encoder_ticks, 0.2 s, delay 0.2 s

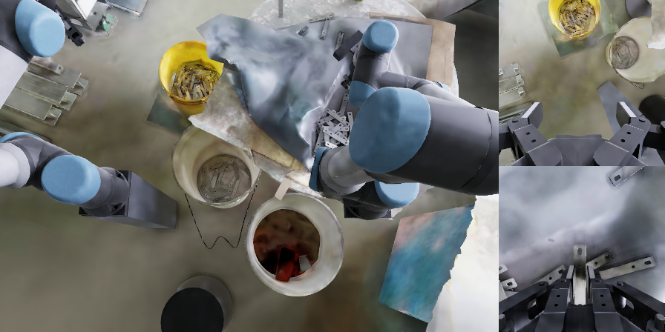R joints -194 -96 147 -149 -94 -56, 357 -367 68, 12 -10 -99, 66 -73 16, 13. L joints -204 -117 115 -90 -89 17, 337 400 330, 5 0 -100, -66 -75 -3, 85. Camera -157 -30 1033, 24 -1 -97, 1 -100 1
-158,958,3717,352,979,1409,13,-278,712,3356,1023,1037,2238,85

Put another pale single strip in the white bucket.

-134,952,3700,376,978,1422,0,-278,712,3356,1023,1037,2238,85
